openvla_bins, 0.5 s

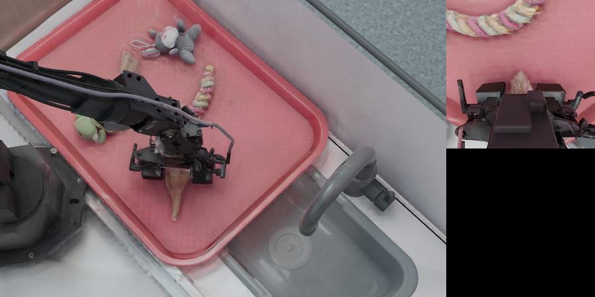R -59 33 828, 1 41 91, 100 7 -5, 33. Camera 787, 0 -41 -91

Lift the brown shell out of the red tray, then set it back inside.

163 156 73 127 128 128 0
